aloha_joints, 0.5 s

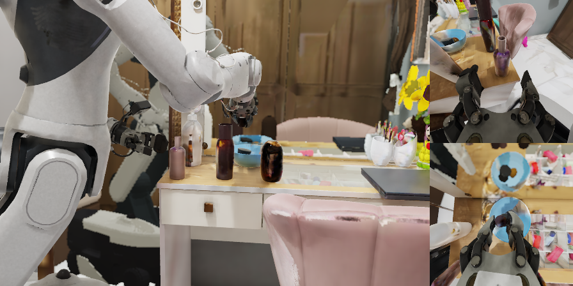R joints -40 -80 37 -74 -52 -16 48, 505 104 147, 35 66 -67, 89 -47 0, 24. L joints 94 -40 -23 -107 67 23 26, 207 61 85, 71 -66 -23, -68 -73 0, 83. Camera -98 -1087 345, 38 90 -20, 92 -39 1
[1.640, -0.699, -0.396, -1.865, 1.173, 0.409, 0.449, 0.69, -0.703, -1.399, 0.638, -1.292, -0.914, -0.281, 0.838, 0.20]

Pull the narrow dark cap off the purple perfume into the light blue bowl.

[1.640, -0.699, -0.396, -1.865, 1.173, 0.409, 0.450, 0.70, -0.662, -1.548, 0.615, -0.961, -0.997, -0.257, 0.664, 0.00]
